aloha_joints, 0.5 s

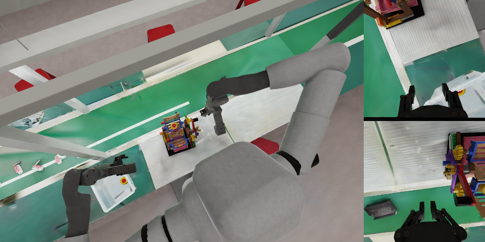R joints 121 39 -130 -119 3 -12 60, 319 -151 218, 4 -1 -100, 13 99 0, 13. L joints -118 102 132 -117 -5 -6 -71, 282 335 167, 7 -35 -94, -93 32 -18, 57. Camera 129 95 1014, 26 -13 -96, -45 -89 0
[-2.062, 1.788, 2.306, -2.036, -0.084, -0.106, -1.237, 0.79, 2.107, 0.685, -2.264, -2.080, 0.044, -0.205, 1.055, 0.18]

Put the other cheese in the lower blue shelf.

[-1.690, 1.972, 2.070, -1.932, -0.163, 0.132, -1.132, 0.79, 2.107, 0.685, -2.264, -2.080, 0.044, -0.205, 1.055, 0.18]
